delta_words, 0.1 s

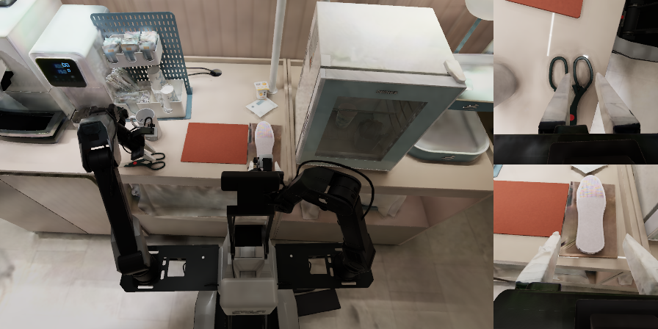R 68 853 513, 0 43 90, 100 -1 0, 75. L -354 886 575, 42 90 6, 17 -1 -99, 32. Camera 966, 1 86 51, 100 -1 0

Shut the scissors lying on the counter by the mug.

R right 0 open 1 L left 1 up 22 near 4 tipaway 1
